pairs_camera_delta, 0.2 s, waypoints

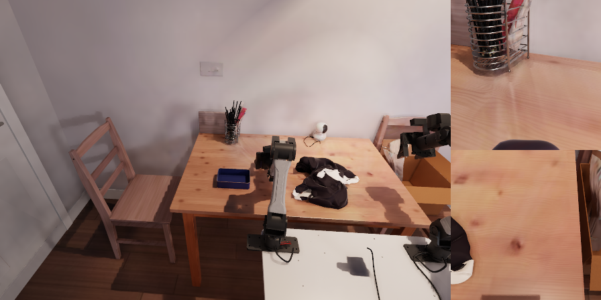R 811 33 1075, 3 18 98, 100 3 -4, 74. L 205 62 1370, -31 -41 86, 95 -16 27, 74. Camera 852, 0 -83 -55

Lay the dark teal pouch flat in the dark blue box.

R: position x=+0 y=+0 z=+0 | L: position x=+0 y=+0 z=+0 rotation rx=+0.1 ry=-0.4 rz=-0.3 grip=-1
